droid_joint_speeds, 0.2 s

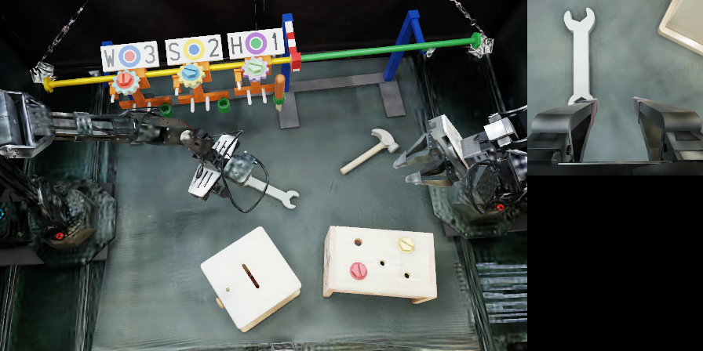R joints 4 -62 52 2 48 -62, -20 -241 260, -8 78 -63, -43 -59 -68, 37. L joints 17 5 35 -34 36 73, 45 86 61, -24 -40 -89, -85 53 -1, 37. Camera -309 23 1003, 37 -1 -93, -6 -100 -2

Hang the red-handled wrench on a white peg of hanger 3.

[0.00, 0.00, 0.00, 0.00, 0.00, 0.00, 0.41, 0.03, 0.35, -0.36, 0.06, 0.05, -0.06, 0.41]
